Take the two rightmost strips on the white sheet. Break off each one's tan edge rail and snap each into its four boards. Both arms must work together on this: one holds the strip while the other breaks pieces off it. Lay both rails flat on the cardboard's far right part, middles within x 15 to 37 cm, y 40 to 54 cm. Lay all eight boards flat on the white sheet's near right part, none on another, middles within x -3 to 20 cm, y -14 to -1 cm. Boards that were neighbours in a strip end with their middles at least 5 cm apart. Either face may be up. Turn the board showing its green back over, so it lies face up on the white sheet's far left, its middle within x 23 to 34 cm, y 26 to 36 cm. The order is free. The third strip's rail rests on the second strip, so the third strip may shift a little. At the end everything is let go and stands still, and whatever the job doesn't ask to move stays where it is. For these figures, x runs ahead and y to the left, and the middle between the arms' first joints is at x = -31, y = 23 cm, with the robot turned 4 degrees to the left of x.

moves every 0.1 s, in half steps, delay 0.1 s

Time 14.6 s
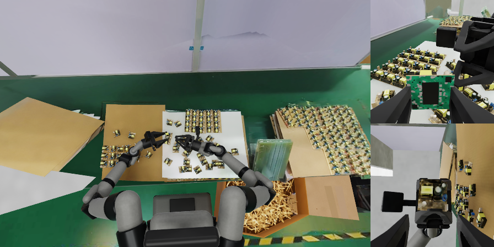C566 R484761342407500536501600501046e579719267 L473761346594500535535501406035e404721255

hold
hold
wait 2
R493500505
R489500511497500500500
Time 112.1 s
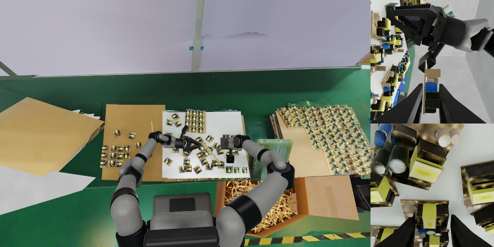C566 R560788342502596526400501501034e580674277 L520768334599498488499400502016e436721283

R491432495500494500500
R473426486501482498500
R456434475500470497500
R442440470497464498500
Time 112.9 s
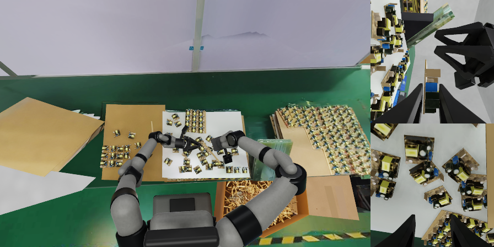C566 R541765335493597525407502464034e580660273 L520768334599498488499400502016e436721283

R461484472497478500500
R459490471500478500500
R453492466497478500500
R469494478497486500500
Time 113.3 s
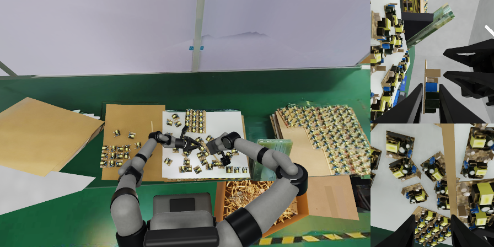C566 R535763330490597523412502453034e579657272 L520768334599498488499400502016e436721283

R480496484500488500500
R479500481499488502500
R476500479497490500500
R481498485499490502500
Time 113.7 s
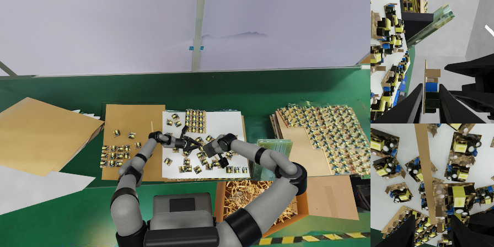C566 R530763327488597522416502446034e578657272 L520768334599498488499400502016e436721283

R486498486500492500500
R493500489
R492498491498496499500
R491498493498494499500
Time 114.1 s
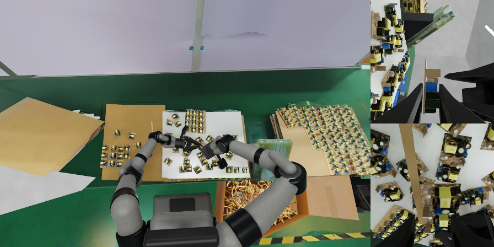C566 R528763325487597521418501444034e578657273 L520768334599498488499400502016e436721283

R487498490500494500500
R492500491
R495500491498496499500
R497498495
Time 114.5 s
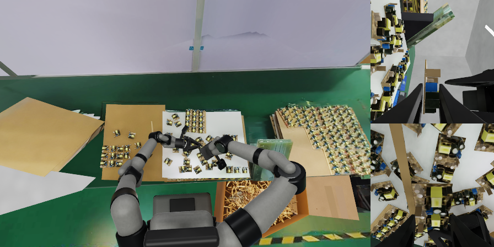C566 R526763324487597520419501441034e578657273 L520768334599498488499400502016e436721283

R495498496
R498498496
R500498497
R500498497
R499498494
R498498496
hold
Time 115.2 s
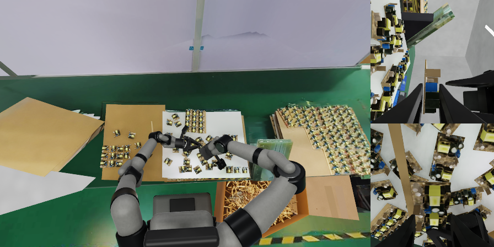C566 R525763324487597520420501441034e577657273 L520768334599498488499400502016e436721283

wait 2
R501508498
R501516498
R502528501
R500536503
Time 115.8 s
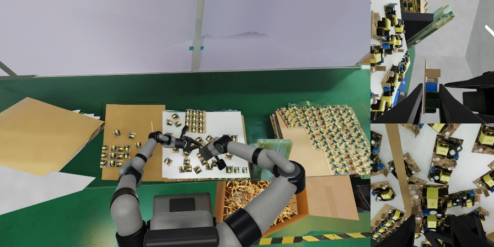C566 R525764323487597520420501440034e577657274 L520768334599498488499400502016e436721283

R506532502
R504524501
R503514505
R503512505
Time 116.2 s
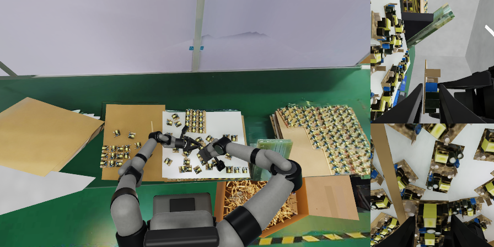C566 R525769323487597519420501440034e577660275 L520768334599498488499400502016e436721283

R503508505500502500465
R506506505500502500465
R502504501500500500477
R502504501500502500478
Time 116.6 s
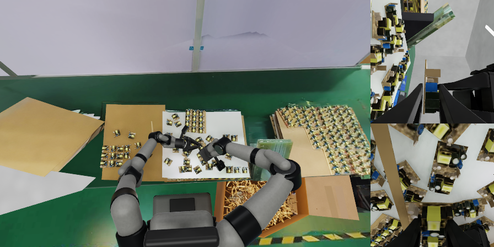C566 R526770323487597520420502440023e577660275 L520769333599499488499400502016e436721283

R502504501499502502478
R505502494
R510502487
R515500481
R520496475
R519482472
R513466480
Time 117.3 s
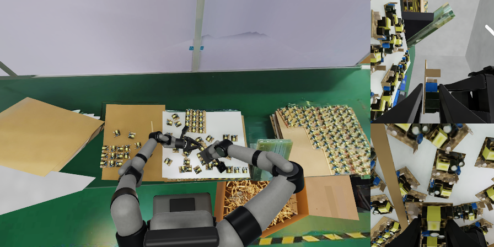C566 R528770318487598518420501440023e578659273 L521768333599499488499400502016e437721283

R507462495
R503468500
R502480497
R500486497
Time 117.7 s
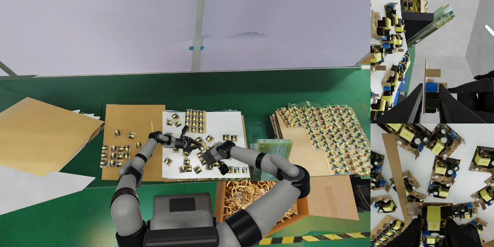C566 R529765318488597519420502440023e580656270 L520769333599499488499400502016e436721283

R500490497
R500494497
R500494500
R500494500
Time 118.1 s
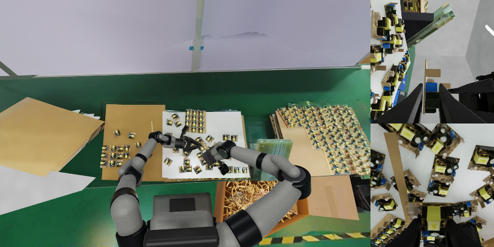C566 R529764317488597519420502440023e580655269 L520769333599499488499400502016e436721283

R501494498
R498496499
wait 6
R508500506500502500490
R516500512500506500490
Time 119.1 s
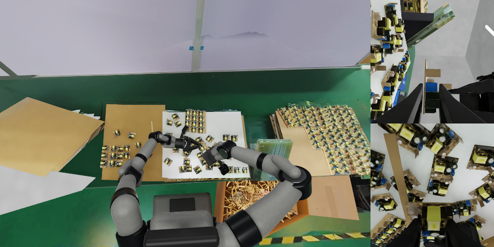C566 R529764317487597519420501441023e580655269 L520768333599499488499400502016e436721283

R540502527501516498490
R563506537501524498490
R575514531501530498490
R576522516500530500490
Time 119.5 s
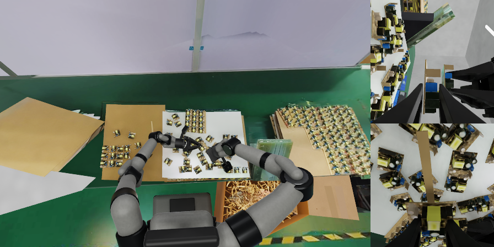C566 R538763323490597521412501452023e581655267 L520768333599499488499400502016e436721283

R564524509501524498490
R566528501501524498490
R566536491501526498490
R574540487501528498490
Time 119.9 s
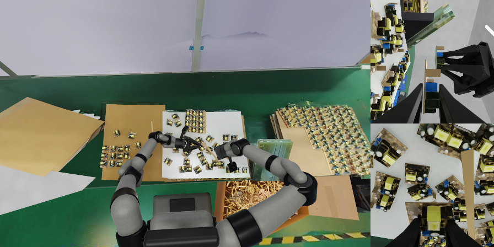C566 R548767324491597524406500467023e584657264 L520768333599499488499400502016e436721283

R579542483500528497490
R578540485501528496490
R572538486501526496490
R575542482500526497490
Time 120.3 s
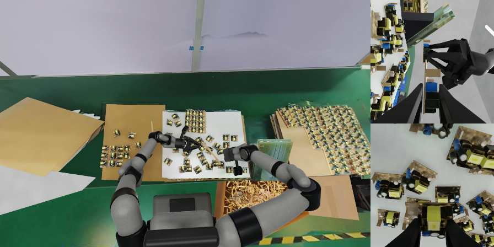C566 R560773322495597525402499482023e587659261 L520768333599499488499400502016e436721283

R576542484500528497490
R558532484498520496490
R540530488500514497490
R531534493501512498490
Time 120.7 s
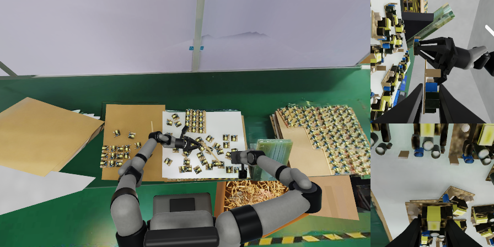C566 R571779320499597526400500497023e589662260 L520768333599499488499400502016e436721283

R529542492500510497490
R519542492
R508534496
R500528503
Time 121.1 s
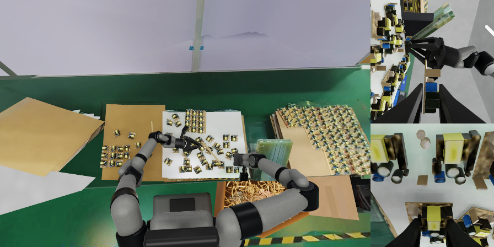C566 R576787317502597525400501503023e589665261 L520768333599499488499400502016e436721283

R501518506
R502512504
R500508503500498500514
R503506502501498498514
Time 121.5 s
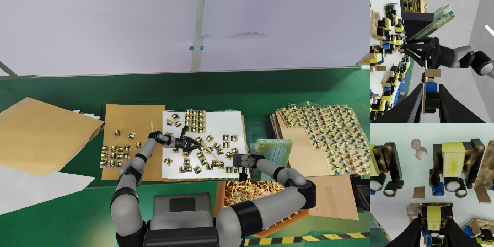C566 R575789318501597525400500503023e589667262 L520768333599499488499400502016e436721283

R502506504501498498512
R502506501
R502506501
hold
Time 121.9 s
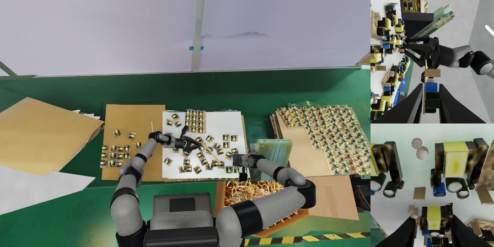C566 R575789318501597525400501502034e589667263 L520768333599499488499400502016e436721283

hold
R501492498
R501482498
R492456504
R485434509498496499500
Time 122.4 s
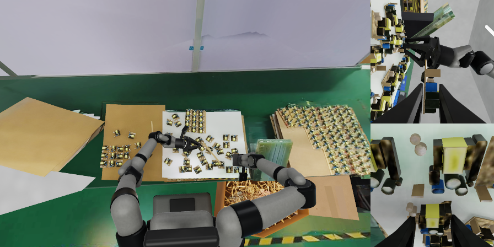C566 R574786318500597525400500501034e589666262 L520768333599499488499400502016e436721283

R468440521500488497500
R457456529501484498500
R445466528498480499500
R435468531498478499500
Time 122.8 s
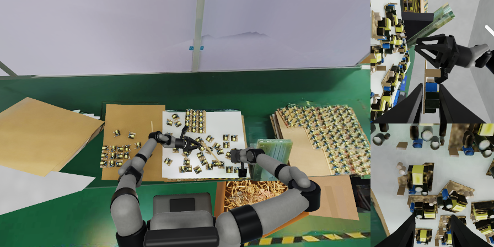C566 R569778322499597524400500493034e588661262 L520768333599499488499400502016e436721283

R433466537501478498500
R437468535502478497500
R435470531501478498500
R435470531500478497500
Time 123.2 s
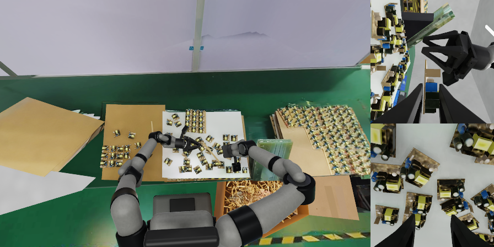C566 R555772328495597523403500477034e584660267 L520768333599499488499400502016e436721283

R437470532500478497500
R438470530501478498500
R439472529501478498500
R439472523498478499500
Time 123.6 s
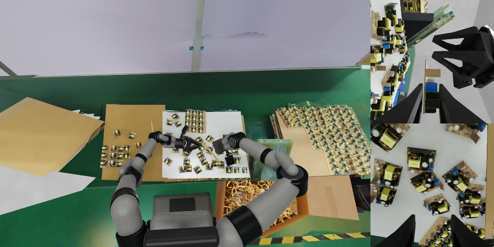C566 R542767334493597523407502463034e580660273 L520768333599499488499400502016e436721283

R434478507498476499500
R439484490500478500500
R446490481500480500500
R462492483498486499500
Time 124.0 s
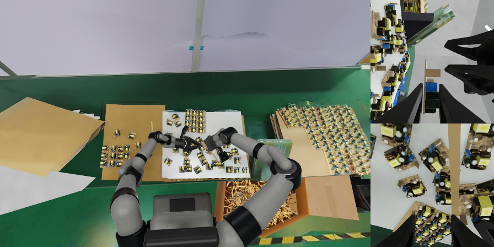C566 R530763335489597522413502450034e576659276 L520768333599499488499400502016e436721283

R474496485498490499500
R479498481498492499500
R479500478498492499500
R482500484500492500500
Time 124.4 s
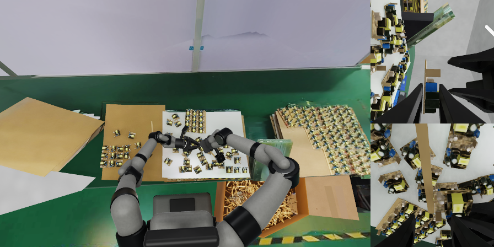C566 R526763332488597520416500446034e575659277 L520768333599499488499400502016e436721283

R486498489501494498500
R493498492
R492498494
R492498494501496498500
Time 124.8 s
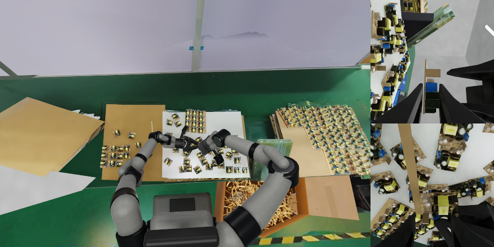C566 R524763330487597519418501443034e575659277 L520768333599499488499400502016e436721283

R489498491
R489498491501496498500
R492498494
R494498495501496498500
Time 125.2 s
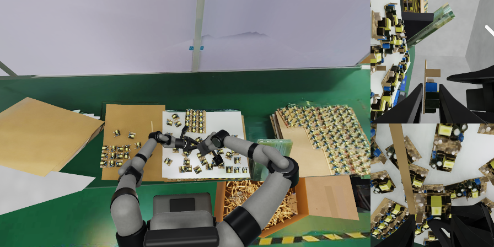C566 R522764329487597519419500442034e574659278 L520768333599499488499400502016e436721283

R497498498
R497498498
R498498496
R497498498
